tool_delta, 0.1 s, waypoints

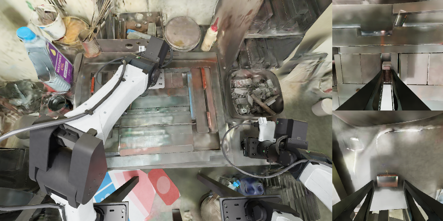R 333 617 32, 2 98 22, 100 -1 -6, 63. L -54 573 273, -4 94 34, 100 3 5, 19. Camera 605, 1 97 26, 100 -1 0

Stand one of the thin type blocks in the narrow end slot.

R500500500500499501501 L503497500500501499481
